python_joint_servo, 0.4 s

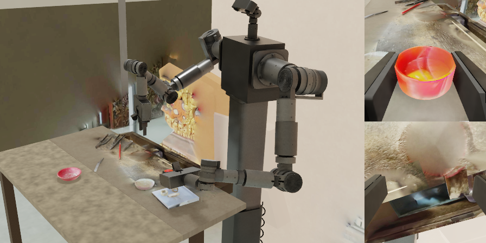R joints 156 -99 -111 -66 19 129 29, 488 -127 141, 1 -1 -100, 0 -100 1, 60. L joints -98 -72 101 -95 -90 73 75, 472 215 77, 13 -96 -26, -99 -13 -1, 34. Camera 954 1673 859, -33 -88 -34, -94 35 0
right.servo_j([2.719, -1.728, -1.931, -1.148, 0.330, 2.251, 0.506])
right.gripper.move(0.060)
left.servo_j([-1.716, -1.260, 1.764, -1.660, -1.578, 1.280, 1.310])
left.gripper.move(0.034)

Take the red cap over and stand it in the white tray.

left.servo_j([-1.676, -1.155, 1.609, -1.589, -1.683, 1.374, 1.403])
left.gripper.move(0.023)
